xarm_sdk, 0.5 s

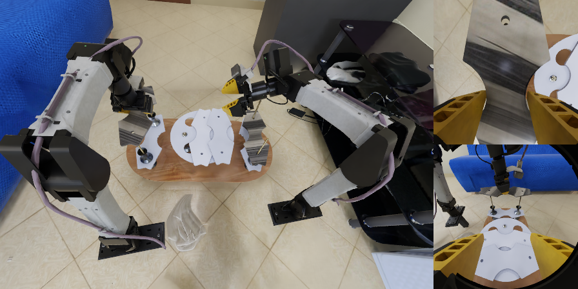R 358 -53 444, 14 91 -39, 99 -15 0, 75. L 404 257 369, 24 0 -97, -12 -99 -3, 61. Camera -31 75 835, 48 -15 -86, -17 -98 8
right.set_servo_cartesian([358.0, -52.7, 443.9, -179.5, -67.3, 80.8])
right.set_gripper_position(677)
left.set_servo_cartesian([404.0, 257.0, 369.4, -178.4, -13.6, -7.0])
left.set_gripper_position(549)

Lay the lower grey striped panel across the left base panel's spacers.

right.set_servo_cartesian([357.9, -52.6, 444.1, -179.5, -67.3, 80.9])
right.set_gripper_position(688)
left.set_servo_cartesian([400.7, 261.3, 381.9, -179.7, -17.0, -7.5])
left.set_gripper_position(177)
